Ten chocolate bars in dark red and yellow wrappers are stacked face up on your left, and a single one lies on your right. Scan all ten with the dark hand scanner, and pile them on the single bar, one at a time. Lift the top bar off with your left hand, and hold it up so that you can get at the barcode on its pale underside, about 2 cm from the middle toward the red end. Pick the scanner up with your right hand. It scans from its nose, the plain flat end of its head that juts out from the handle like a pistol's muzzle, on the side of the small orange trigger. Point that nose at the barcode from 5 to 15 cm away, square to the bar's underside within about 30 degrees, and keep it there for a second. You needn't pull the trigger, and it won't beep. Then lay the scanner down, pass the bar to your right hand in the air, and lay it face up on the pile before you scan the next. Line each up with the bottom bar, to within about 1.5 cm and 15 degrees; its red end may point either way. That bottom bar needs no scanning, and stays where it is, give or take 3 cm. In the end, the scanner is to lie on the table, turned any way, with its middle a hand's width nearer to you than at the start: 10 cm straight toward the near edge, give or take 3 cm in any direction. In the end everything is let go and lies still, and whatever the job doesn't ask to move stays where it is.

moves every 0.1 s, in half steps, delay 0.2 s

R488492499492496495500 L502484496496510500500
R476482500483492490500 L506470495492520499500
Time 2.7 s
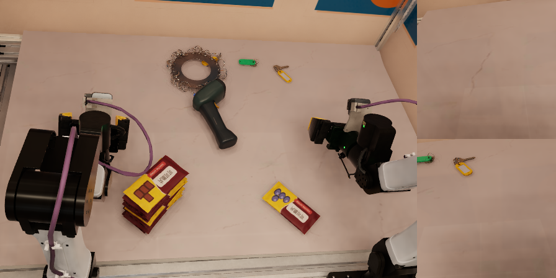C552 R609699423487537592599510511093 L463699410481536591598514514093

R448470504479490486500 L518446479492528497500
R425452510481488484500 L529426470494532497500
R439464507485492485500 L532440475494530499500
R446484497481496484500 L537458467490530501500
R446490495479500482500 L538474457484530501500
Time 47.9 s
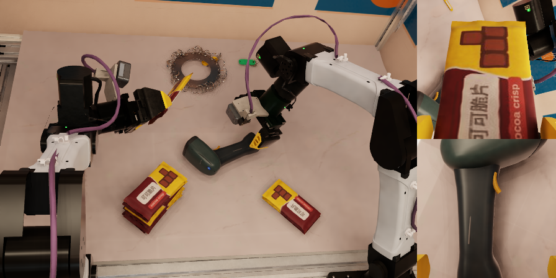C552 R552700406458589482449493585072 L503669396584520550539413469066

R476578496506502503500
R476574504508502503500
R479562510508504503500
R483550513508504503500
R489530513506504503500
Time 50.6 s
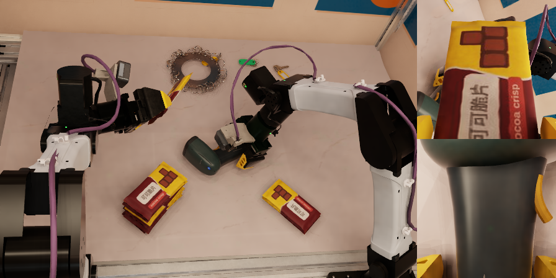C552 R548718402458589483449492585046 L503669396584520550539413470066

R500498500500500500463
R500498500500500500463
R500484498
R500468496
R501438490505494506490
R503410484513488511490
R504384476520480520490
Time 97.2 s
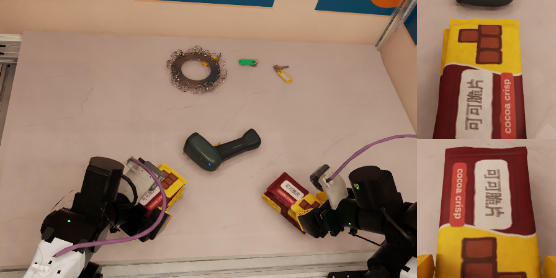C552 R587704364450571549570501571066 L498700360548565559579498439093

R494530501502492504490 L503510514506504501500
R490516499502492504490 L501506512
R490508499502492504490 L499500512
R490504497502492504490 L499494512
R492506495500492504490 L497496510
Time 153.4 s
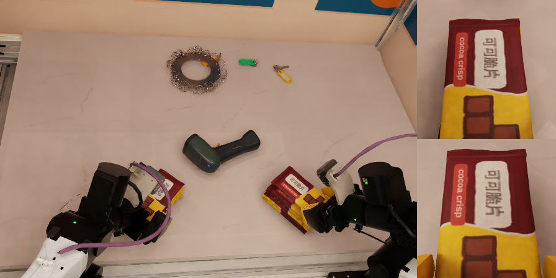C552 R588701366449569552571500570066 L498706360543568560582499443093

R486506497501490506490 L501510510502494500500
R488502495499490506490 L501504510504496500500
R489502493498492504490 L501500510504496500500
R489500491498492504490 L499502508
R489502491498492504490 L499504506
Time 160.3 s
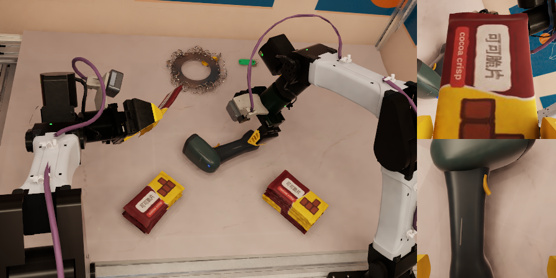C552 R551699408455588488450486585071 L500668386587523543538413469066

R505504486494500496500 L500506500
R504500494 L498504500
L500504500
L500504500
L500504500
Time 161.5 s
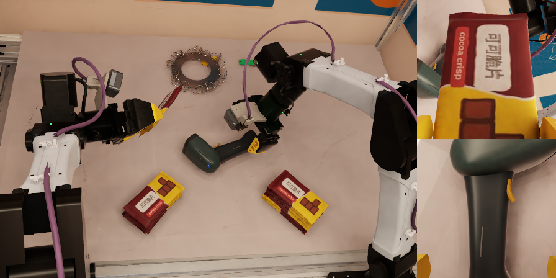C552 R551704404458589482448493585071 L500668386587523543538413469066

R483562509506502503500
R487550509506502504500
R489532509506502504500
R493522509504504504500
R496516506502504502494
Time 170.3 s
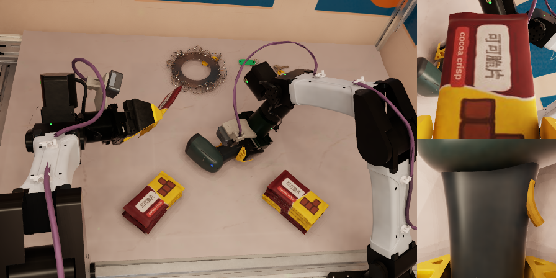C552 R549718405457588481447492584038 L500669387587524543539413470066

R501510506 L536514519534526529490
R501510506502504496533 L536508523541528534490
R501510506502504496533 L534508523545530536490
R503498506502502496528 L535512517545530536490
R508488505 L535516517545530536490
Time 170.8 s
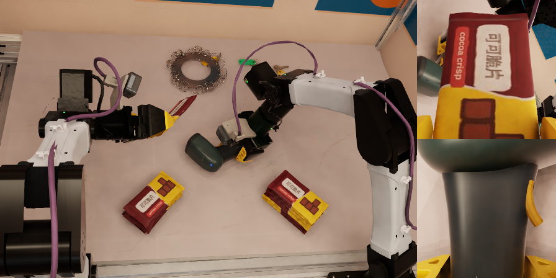C552 R548718405457588482448492585055 L506674389589530533543421457066

R512460503 L535518515543532536490
R516434499 L535518517543532536490
R523410492492506501500 L535516517543532536490
R527394486487510509500 L533516517541530534490
R526404480487510509500 L523510514534524527490
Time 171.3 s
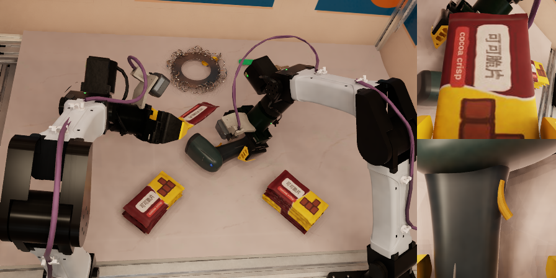C552 R548714408457589484449491585070 L513679391588542524546442433066

R518392473485514517523 L523510514532524527490
R511384469480516522523 L527510514534524527490
R507398468482512521512 L525506514528522522490
R507388468482514525500 L527506514530522525490
R507382464480516526500 L527508516532524527490
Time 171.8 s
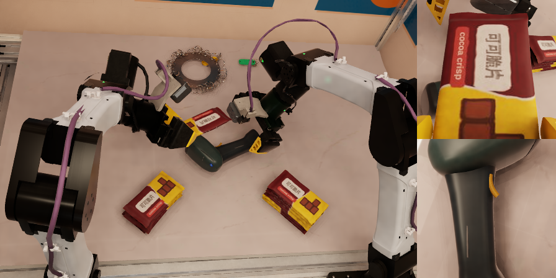C552 R552702408451585482457494590092 L518683393584552518541463417066

R505396464482514525500 L525504514526522522490
R499386462482516527500 L527504514528524524490
R496382455479516528500 L527506516530524527490
R494396457482514525500 L525504514526520522490
R478418458482514525500 L529502513524520520490
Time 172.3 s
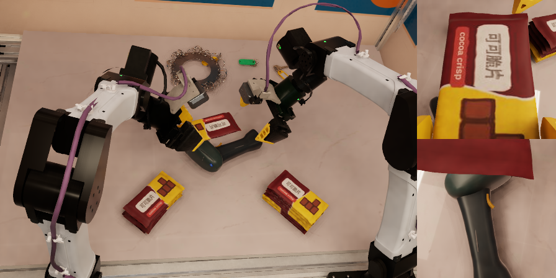C552 R553689407440578481467498594092 L523685395578560516534480408066

R462442457482514525500 L531502515522518520490
R457470460484510521500 L527498514519514514490
R457488464491504515500 L517494512513510509490
R466484473497500514500 L505492510510504505490
R470484479501500512500 L503492510508502505490
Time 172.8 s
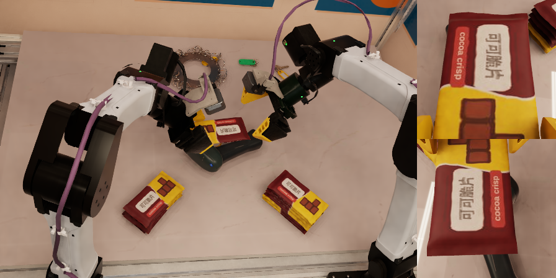C552 R549682402432571480477506597092 L528687397573567514525494403066

R473488482501498512500 L503490510506502503490
R474490480503498510500 L505490508506504503490
R478488480503496510500 L505490506506504501490
R480488480501496510500 L504496502
R481488482503496508500
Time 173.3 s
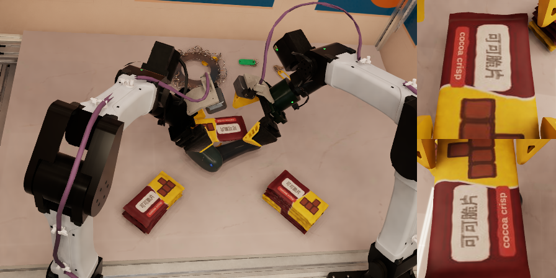C552 R545685401431569480479507598092 L528686398572567515524497403066

R482492480501496508500
R480496478501496508500
R484494481501496508500
R487490483501496506500
R491486485501496506500
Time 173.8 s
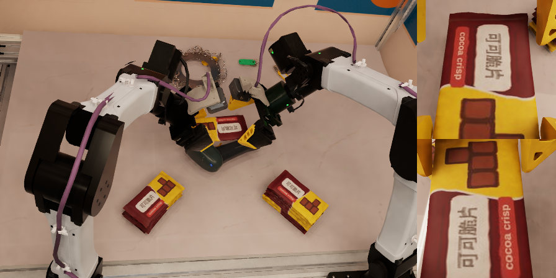C552 R543686401430569481479506598092 L529686398572567515523498403066

R493486483501496506500
R491486483501496506500
R491486483501496506500
R493484485501496506500
R495482488501498506500
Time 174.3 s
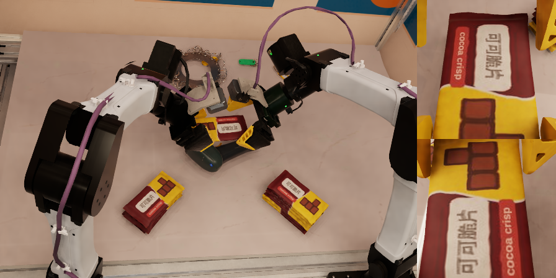C552 R542687400430569481479506598092 L529686398572567515523498403066

R499480494501498506500
R498484496
R498492498
hold
hold
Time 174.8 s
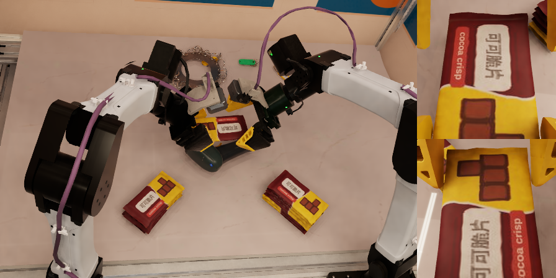C552 R542685399428567480477505597092 L529686398572567515523498403066

hold
R502500502500500500460
R502500502500500500460
R502500502500500500460
R500500500500500500460
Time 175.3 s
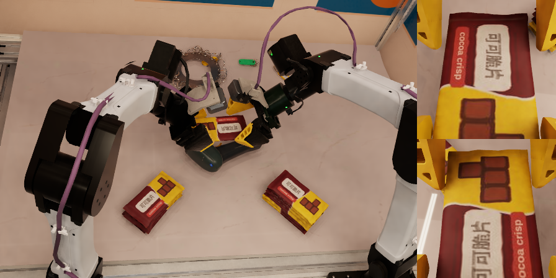C552 R542685399428567480477505597070 L529686398572567515523498403066

R500500500500500500460
R500500500500500500460
L500500500498500500529
L498500500498498500529
R506500501 L486494495500498500525
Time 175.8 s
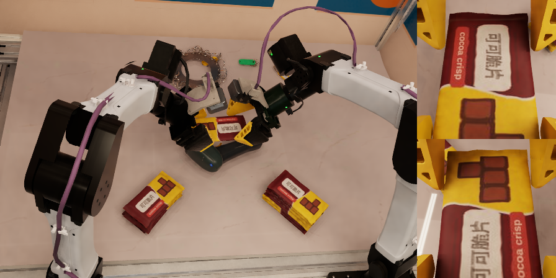C552 R542685399428567480477505597066 L529686398572567515523498403067

R512500499 L475488488
R531502487 L453490468498490500500
R547504470 L434488448500480500500
R544500474 L440488451500482500500
R545496466502510500490 L446490451502474500500
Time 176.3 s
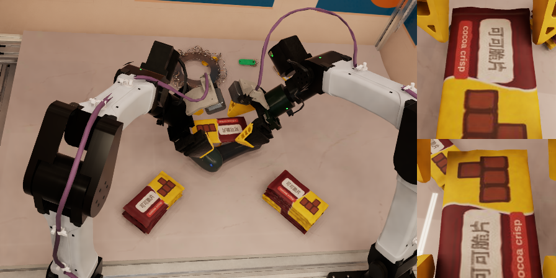C552 R543686397429567479477506597066 L526687396572568516524497403093

R548500452502518500490 L446504451502466500500
R542504455500518500490 L450518456498468502500
R541500463504528500490 L447514461502462502500
R541504471506538501490 L449512467506458501500
R538512475502536498490 L453516468506462501500
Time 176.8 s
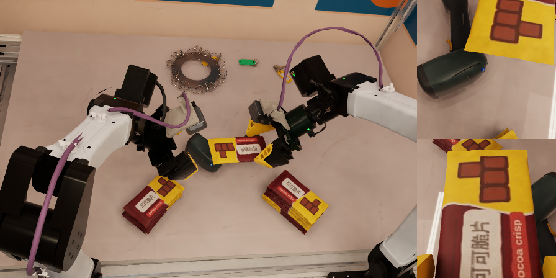C552 R552685386427566482482507598066 L517687383569569523537495407093

R538508477504540496490 L451516468506460501500
R536508479506544497490 L450520470508458501500
R534516481504540494490 L454522474504462502500
R534512475504542494490 L454524470504460502500
R534512473506546497490 L452530470506456501500
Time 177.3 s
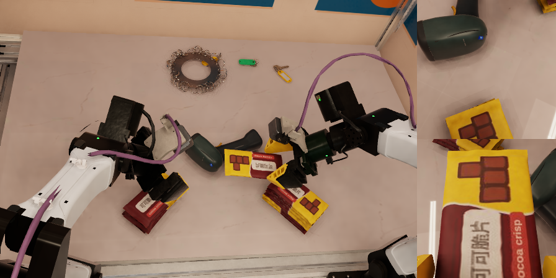C552 R561686375425566496501507600066 L510691373562569536554496416093

R532516481504540494490 L458532470504462502500
R536514477504544494490 L459536468504460500500
R538516479504548494490 L461538469504458502500
R536522479503544494490 L463542469502462502500
R535518485503544494490 L467534481502466502500
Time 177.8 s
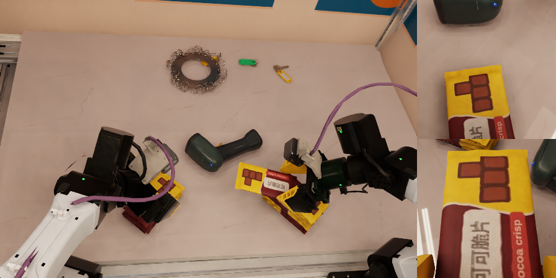C552 R566687364425566511520506598066 L503696365553570549569498428093

R535520495501544492490 L470530493500468502500
R537528491499542490490 L475538492498472502500
R539526495499540490490 L476532494500476502500
R534524505499536490490 L478524498500478502500
R531524511501534490490 L482516502502482502500
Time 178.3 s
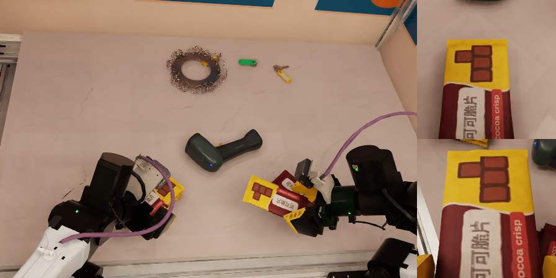C552 R570689355427565523534505594066 L500701360545569556579499438093

R527524514503532492490 L484514503502486502500
R525522514503530492490 L486512503502488502500
R523520514505530492490 L486510503504490500500
R521518514505530492490 L488510503504492500500
R521514516506528495490 L488510501504492500500
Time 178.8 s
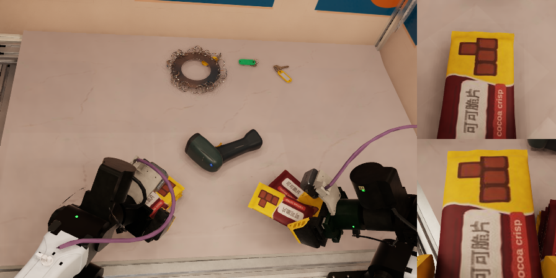C552 R573691351430566528542506590066 L499702360543569558581498442093

R518512524506526495490 L490508503502492502500
R518508530506524495490 L494502505502494500500
R514504529508520495490 L497498506
R512504527508518497490 L500498504
R510504525508516497490 L500496504
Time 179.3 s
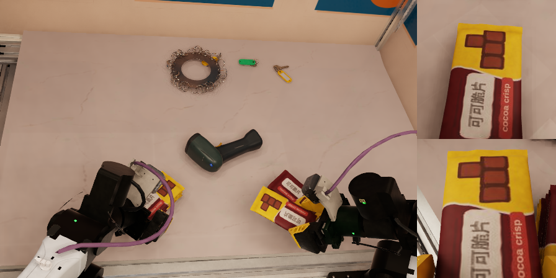C552 R575693350433567532548507588066 L498704360540570559583499445093

R508502523508514497490 L502496504
R506500521508512497490 L502496504
R505498516506508499490 L502496502
R501498512506506499490
R499498508
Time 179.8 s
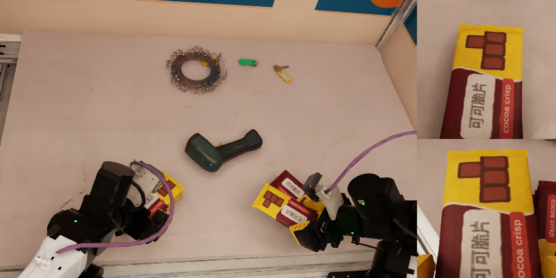C552 R576694352435567536552504585066 L498704360540569560583499445093

R497498506
R496498504
R496498502
R496498500
R496498500
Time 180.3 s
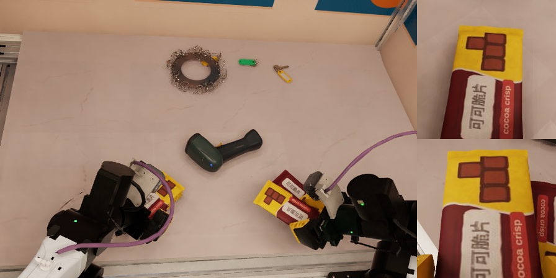C552 R576694353437567539554502584066 L498704360540569560583499445093

hold
hold
hold
hold
R513502513498504502490 L500506502500502500500
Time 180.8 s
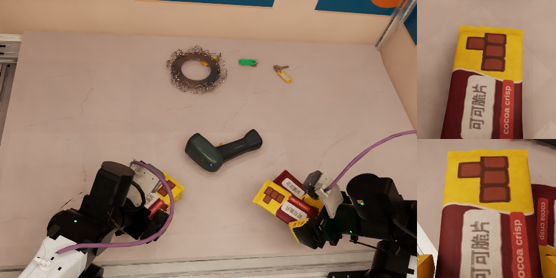C552 R576693353437567539554502584066 L498704360540569560584499445093

R528504528500508502490 L502512504500504500500
R537506539500512502490 L502518504500508500500
R535506535502506504490 L506522503500512500500
R528510526500500504490 L510520501500516500500
R524514524501498506490 L514518501500516500500
R513520517501496508490 L516516501500518498500
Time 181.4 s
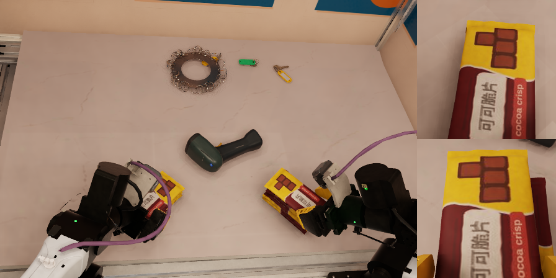C552 R584696362444567548566502575066 L496706361539569561584500446093

R503524512503496508490 L514518501500516498500
R494518503505492508490 L512518499500514498500
R488510501505490508490 L514516499500512496500
R490502497503490506490 L514510497502512496500
R493500493502492504490 L512506497500510496500
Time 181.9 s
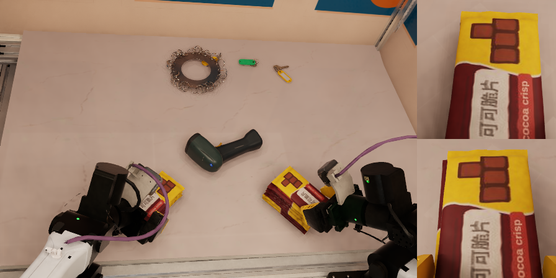C552 R588702366446567551571503571066 L496710362541570559582500442093

R495502492500492502490 L512500497500508498500
R495502492500492502490 L510500497500508498500
R495502492500492502490 L510502495498508498500
R495502492500492502490 L510502495498508498500
R497502492498494502490 L508502495498506498500
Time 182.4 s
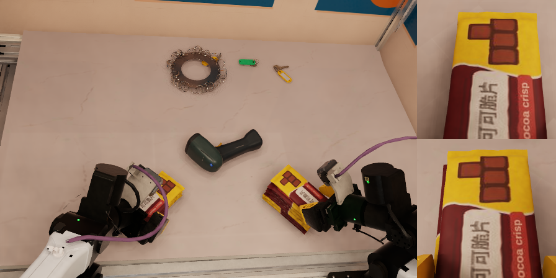C552 R587702367445565552570502572066 L497711362542569559581501441093

R499502492 L506500497498504498495
R499502494 L504500498500502500495
R501502494
R502502496
R502502498
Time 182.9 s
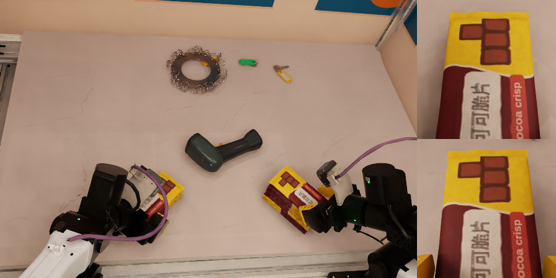C552 R587702366442564550567503574066 L498711362544569557579499439089

hold
hold
hold
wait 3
L498500500500500500491
L498500500500500500491
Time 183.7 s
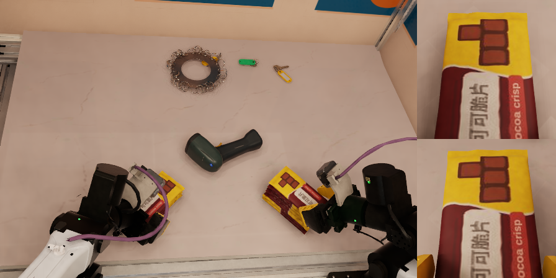C552 R587702366442565550567503574066 L498711362545569557579500439089

L498500500500500500495
hold
hold
hold
R502500500500502500528 L500500500500500500460
R502500500500502500528 L500500500500500500460
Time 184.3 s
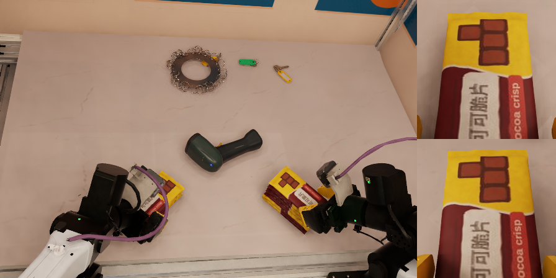C552 R587702366442565550567503574066 L498711362545569557579500439080

R502500500500500500524 L500500500500500500460
R500496504 L500500500500500500460
R498494504 L500500500500500500460
R498494504
R498484504
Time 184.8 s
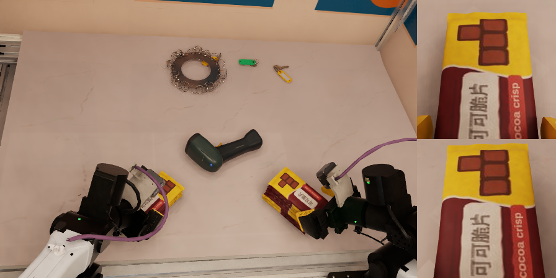C552 R587703365443566549567504574092 L498711362545569557579500438066

R498474504
R493456509 L500484502
R489440513 L499468506
R476450528502490498500 L501448516495498492490
R465468537501482492500 L502432526490498481490
R454484544503466488500 L507420535487498469490
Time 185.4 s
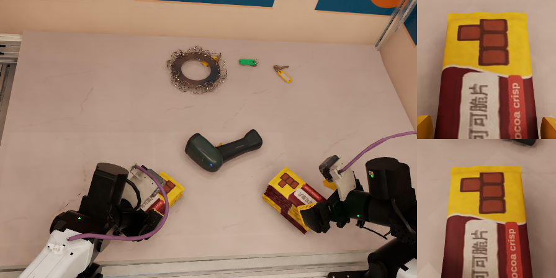C552 R586697367442565550567503574092 L498710362544569557579499439066

R445478552511454491500 L515426531481500460490
R439466559519444494478 L522432528478504454490
R435462561520440496478 L524430530476504450490
R433466556520436496489 L525426534476502448490
R435472553518436496500 L525422534477502446490
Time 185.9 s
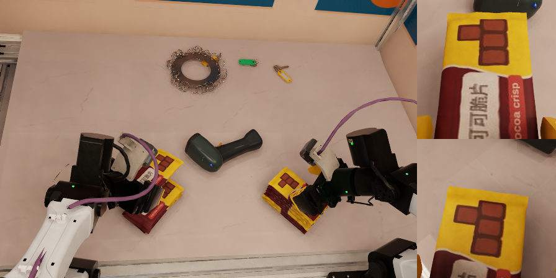C552 R580697375444576534553502585077 L497698370553566554580482444066

R438478549517436493500 L525420534477500444490
R440484547515436493500 L523420536477500444490
R444492539509436489500 L523424536475500444490
R449500530505436486500 L523424538475500444490
R452506524501438486500 L520422542475500444490
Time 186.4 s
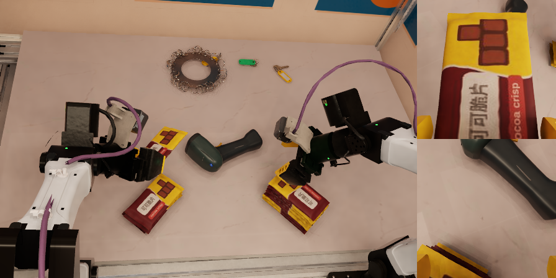C552 R569695388440578519521492598071 L499688379568556547573453450066

R456510518499438484500 L518418548477498444490
R455516514497436484500 L516416552479498444490
R455518508495438484500 L516418552481498446490
R471516491491452487500 L513432537485500459490
R477518484489456487500 L509440533489502465490
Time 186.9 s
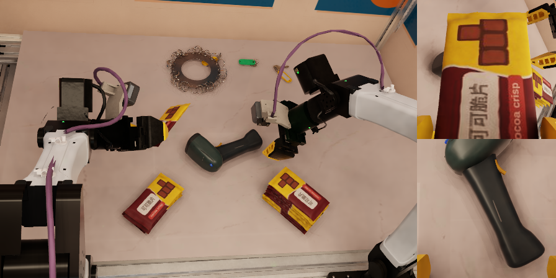C552 R560694401445583505487486598071 L501679388581541543557427463066

R482518480489460487500 L508448529492502471490
R477518486489462487500 L505454531494502475490
R481522482489468489500 L504458524496502480490
R490522479489474489500 L504462518497504484490
R494524479489478489500 L503466512501504488490
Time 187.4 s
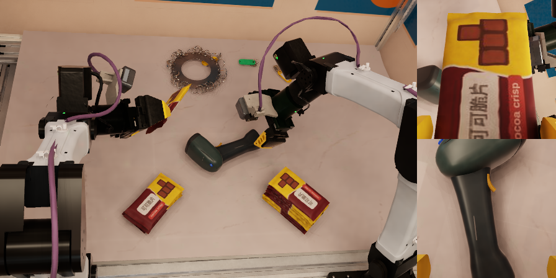C552 R554695406450587495464485592071 L503673393586530542545416470066

R494524481489480489500 L501472508501504490490
R493526483489482489500 L501476506501504492490
R496528482489484489500 L501478506501504492490
R498526482489486489500 L501480506501504494490
R500522478489488491500 L500482504
